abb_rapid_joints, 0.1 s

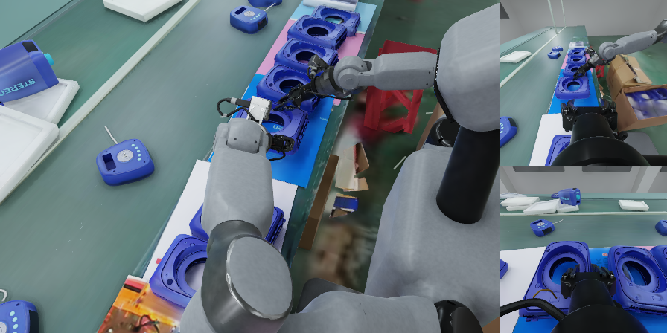R joints -153 15 110 112 91 -30 8, 477 -492 111, 73 1 -68, 1 -100 0, 34. L joints 115 67 -95 -103 -105 22 22, 389 -202 272, -1 -75 -66, -100 0 1, 79. Camera 193 468 985, 23 -60 -77, -93 -37 0
T_ROB_R: MoveAbsJ [-153.4,15.0,109.7,111.8,90.8,-30.5,7.8], vmax, fine, tool0;
T_ROB_R: g_MoveTo 34.1;
T_ROB_L: MoveAbsJ [115.1,67.1,-95.1,-103.5,-105.3,22.5,22.2], vmax, fine, tool0;
T_ROB_L: g_MoveTo 79.0;

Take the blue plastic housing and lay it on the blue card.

T_ROB_R: MoveAbsJ [-154.1,15.0,108.7,109.8,89.5,-28.9,5.8], vmax, fine, tool0;
T_ROB_R: g_MoveTo 0.0;
T_ROB_L: MoveAbsJ [113.9,67.7,-93.8,-103.5,-106.1,21.4,22.6], vmax, fine, tool0;
T_ROB_L: g_MoveTo 79.7;
